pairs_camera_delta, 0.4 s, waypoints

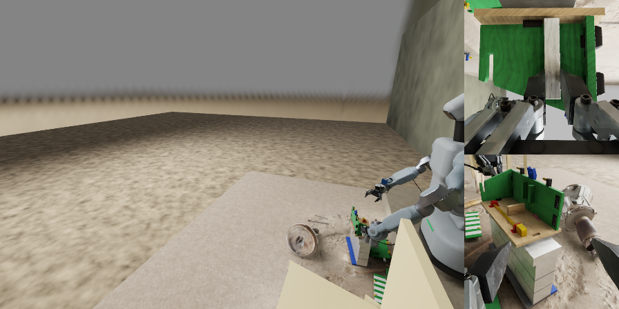R 1132 368 1918, -79 38 -48, -60 -34 72, 79. L 904 515 1594, 28 25 93, -95 -7 30, 14. Camera 1219, 0 -96 -28

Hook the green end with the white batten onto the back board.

R: position x=+0 y=+0 z=+0 rotation rx=+0.0 ry=-0.1 rz=+0.0 grip=+1 | L: position x=+0 y=+8 z=+0 rotation rx=+0.0 ry=-0.2 rz=-0.1 grip=-14
